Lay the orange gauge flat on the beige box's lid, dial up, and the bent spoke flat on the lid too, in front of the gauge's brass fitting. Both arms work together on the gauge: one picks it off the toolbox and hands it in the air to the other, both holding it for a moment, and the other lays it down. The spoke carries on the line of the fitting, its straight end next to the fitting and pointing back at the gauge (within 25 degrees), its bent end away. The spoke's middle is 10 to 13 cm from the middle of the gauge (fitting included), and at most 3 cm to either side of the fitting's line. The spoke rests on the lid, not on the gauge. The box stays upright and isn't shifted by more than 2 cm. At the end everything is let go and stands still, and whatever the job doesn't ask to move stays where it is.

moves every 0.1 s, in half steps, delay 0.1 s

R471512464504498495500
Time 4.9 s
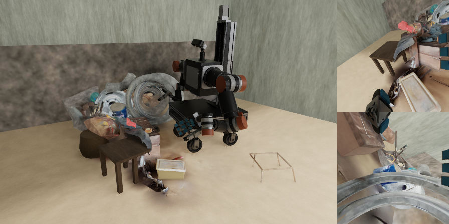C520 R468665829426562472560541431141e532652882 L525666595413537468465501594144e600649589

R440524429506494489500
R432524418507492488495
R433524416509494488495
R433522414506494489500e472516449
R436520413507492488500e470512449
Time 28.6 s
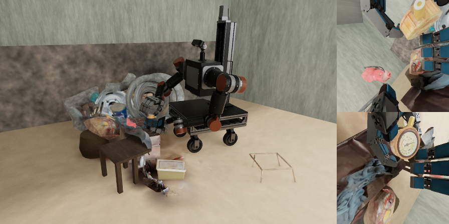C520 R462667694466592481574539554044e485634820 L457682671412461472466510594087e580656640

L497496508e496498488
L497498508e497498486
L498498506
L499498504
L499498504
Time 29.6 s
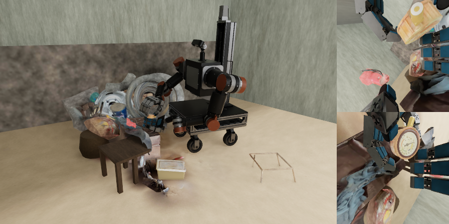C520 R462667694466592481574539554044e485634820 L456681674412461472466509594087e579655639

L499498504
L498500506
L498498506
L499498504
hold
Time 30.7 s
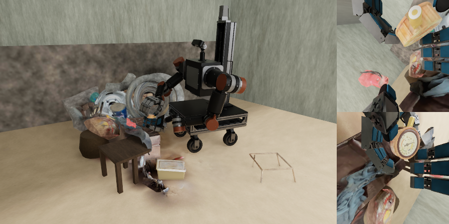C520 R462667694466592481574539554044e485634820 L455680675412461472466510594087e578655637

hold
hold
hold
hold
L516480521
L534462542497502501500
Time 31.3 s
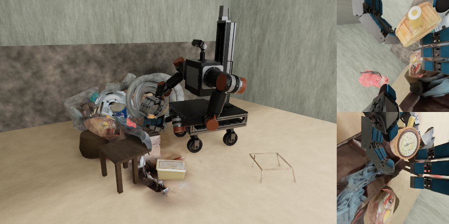C520 R462667694466592481574539554044e485634820 L457679676412461472466509594087e579655637

L539456550
L540454548498504499500
L529462544
L514470539
L508478531500500500493
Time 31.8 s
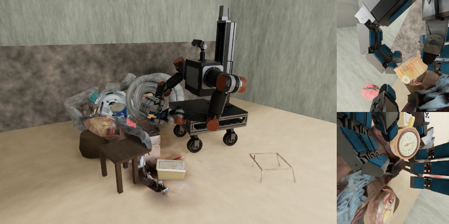C520 R462667694466592481574539554044e485634820 L465669687411461475468511594087e582656639

L507484522500500500493e493496495
L502492511499500502478e494498487
L499496504499502502480
hold
hold
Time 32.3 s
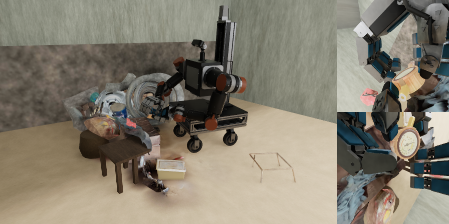C520 R462667694466592481574539554044e485634820 L465666691412461475468511594057e581656640

hold
hold
hold
L500500500500500500485
L500500500500500500485
hold
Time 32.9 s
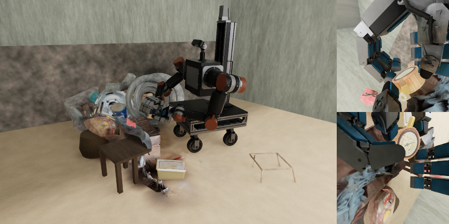C520 R462667694466592481574539554044e485634820 L465666691412461475468511594046e581656639

hold
hold
hold
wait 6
R500500500500500500525
R500500500500500500525
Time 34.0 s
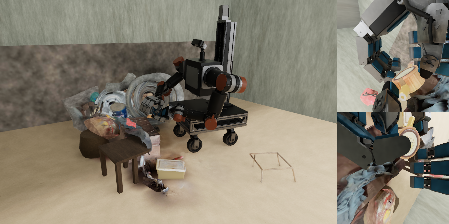C520 R462667694466592481574539554053e485634821 L465666691412461475468511594045e581656639

R500500500500500500510
hold
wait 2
R507488509 L498506495
R515474518 L495512492
R516470521 L486528480
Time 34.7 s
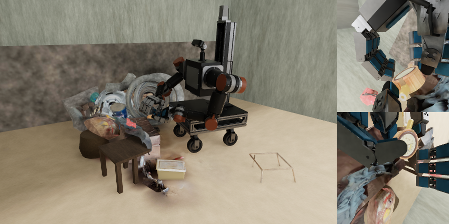C520 R464665695465592481574540555062e485635823 L465667691411461475469511594045e582656638

R514472520 L480542472
R500496553504510495512 L511526440
R486518586508520490511 L544506414
R482530596509524486515 L556506405506496496500
R480532595509524486512 L554508405512492490500
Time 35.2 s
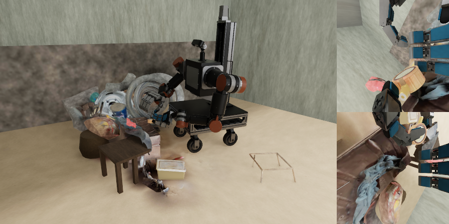C520 R463663710466594489580535548074e488643835 L469672676411462474468510594044e587658629

R484538592509522486516 L550514403516488485500
R484542590511522487511 L547518404519486483500
R485546588509522486514 L543526405519486482500
R486550586509522488511 L539532404521486482500
R482554585510522491514 L537532403521486482500
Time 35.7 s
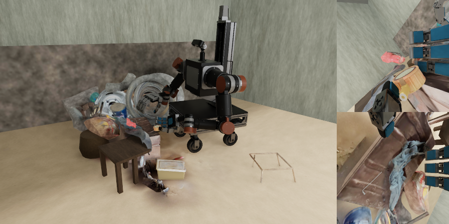C520 R458674734476597504592521532097e498651850 L481677650411481458458498591044e600659614

R483556581510520491511 L539534404521486482500e537490450
R484560579510520491514 L537536403521486482500
R484562579508520490510e534510536 L537540403519486482500
R485564577510520491513e532508535 L528554412519486482500
R485566577510520491510 L521568418521486482500
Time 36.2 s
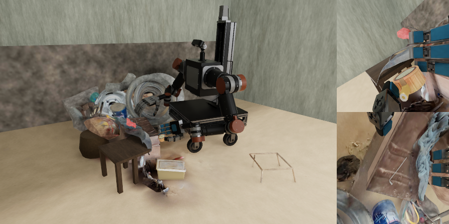C520 R452691758488598517599510513120e505653861 L492689623417509445444488582044e608657604

R493538544504510495505 L511582436523484483500
R498510512 L501592451522484480500
L491598467518490485500
L484600475514492490500
L491556488509494493500
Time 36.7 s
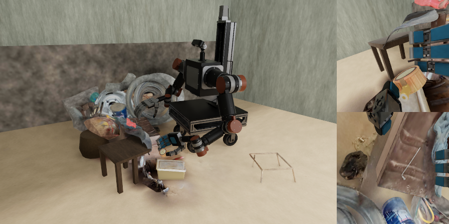C520 R451696764491598519599508509124e507654864 L492714610427530439433483572045e603657605

L496510499
hold
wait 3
L497504497
L494508494500502500500
L492506493
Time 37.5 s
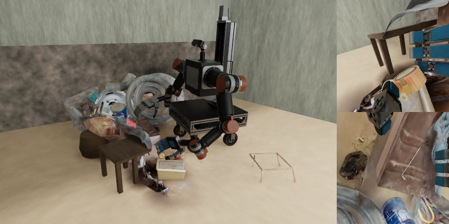C520 R451696764491598519599508508124e507654864 L491716609427532439433483572045e597657606

L489506494500502500500
L491506495
L494504494500502500500
L494504494
L493504495
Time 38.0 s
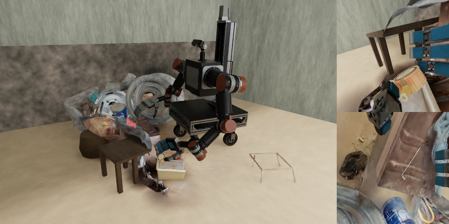C520 R451696764491598519599508508124e507654864 L489718607426532441434483573045e593655606

L494504498
L497502497499502502500
L497502497
L497502497
L497502497
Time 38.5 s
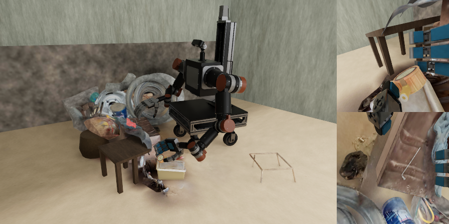C520 R451696764491598519599508508124e507654864 L488719607425531441435483574045e591654605

L495502496
L495502496
L497502497500502500500
L497502497
L496502499
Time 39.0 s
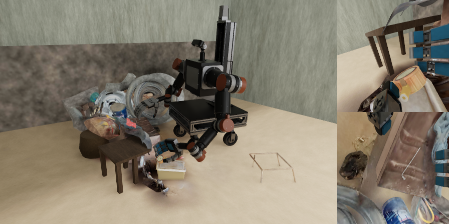C520 R451696764491598519599508508124e507654864 L487719606425531442435483574045e589653605

L496502499
L497502497
L497502497
hold
hold
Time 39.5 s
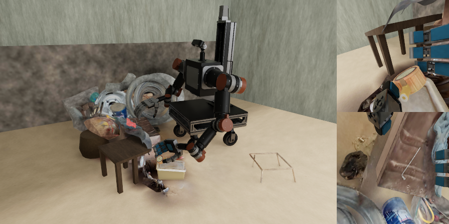C520 R451696764491598519599508508124e507654864 L486720605425531442435483574045e586653605

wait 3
L498502499
L498504499
L500504500500502500500
L500504500
L500504500
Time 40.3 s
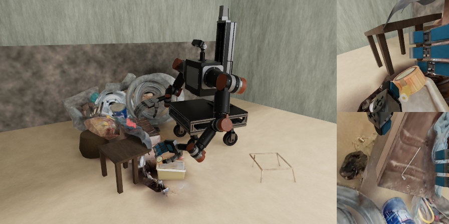C520 R451696764491598519599508508124e507654864 L486721605424531443436483575045e585652605

L500506500
L498506499
L498504499
L500500500
hold
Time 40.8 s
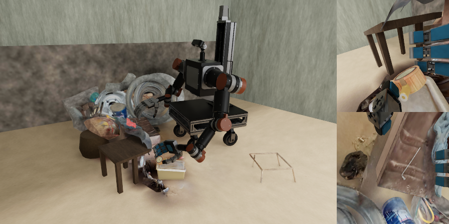C520 R451696764491598519599508508124e507654864 L486721605424531443436483575044e584652605

hold
hold
hold
L502504501503500497500
L505506504505498493500
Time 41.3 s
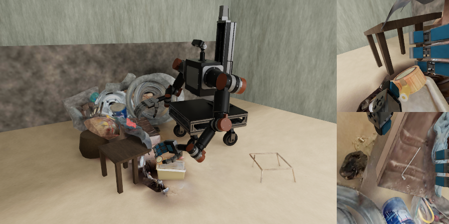C520 R451696764491598519599508508124e507654864 L486722605424532443436482575044e584652605

L505504504505498493500
L506504502
L504504501503500497500
L503504503504500495500
L501504503
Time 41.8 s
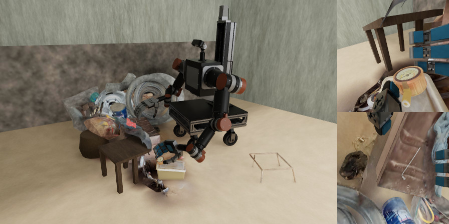C520 R451696764491598519599508508124e507654864 L487723606427538444435483574044e583651605

L501504503503500497500
L501502503
L502502501503498499500
hold
L501502503501500498500
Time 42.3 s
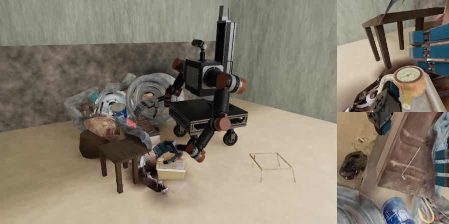C520 R451696764491598519599508508124e507654864 L488724606428540444434483573044e582651604

L501504503501500496500
L501504503
L502502501503500499500
L504504501503500497500
L501504503
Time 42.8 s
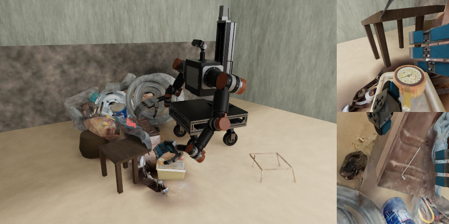C520 R451696764491598519599508508124e507654864 L488725607429543445433483572044e581650604

L501504503503500499500
hold
hold
hold
hold
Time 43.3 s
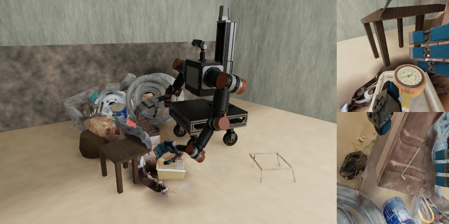C520 R451696764491598519599508508124e507654864 L488725607429544445433482572044e580650604

L502500501501500498517
L503502499501500498517
L503500497500500500522
L503498497500500500517
L508466503500500500509
L511432510
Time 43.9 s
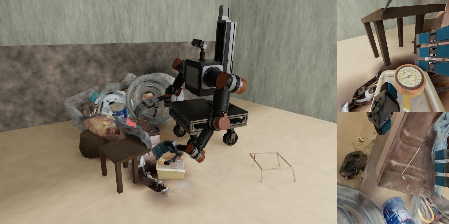C520 R451696764491598519599508508124e507654864 L489722607430545445432482572072e585651603

L525430524
L531432531
L535436534
L535436534
L521464518
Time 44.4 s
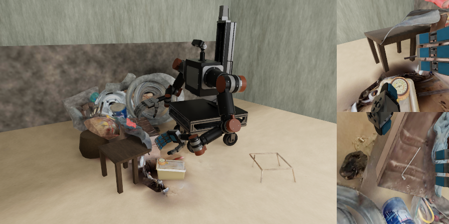C520 R451696764491598519599508508124e507654864 L496703615430545445433483572073e601655601

L507492505
hold
hold
hold
R501498498e501500498
R496494494500496500500e503502499
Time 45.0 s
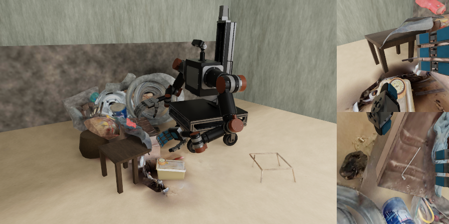C520 R451696764491598520599508509124e508654864 L497702615429545445433483572073e605655600

R491490490500494500500e507504498
R487486489499492502500e511506498
R483484488497488501500e516508497
R479484492497488501500e520510499
R478484496499488502500e522510497
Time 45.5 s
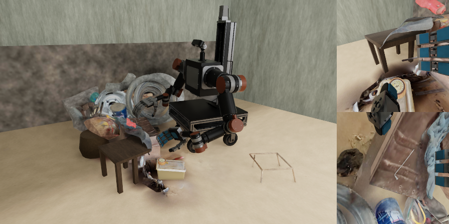C520 R447692761488598518598509518125e511655863 L497702615429545445433483572073e605655600

R480488501499486502500e523510496
R482494508500486500500e527512497
R484500515502486501500e527512495
R489504517500486500500e529512496
R493510525501488498500e529510496
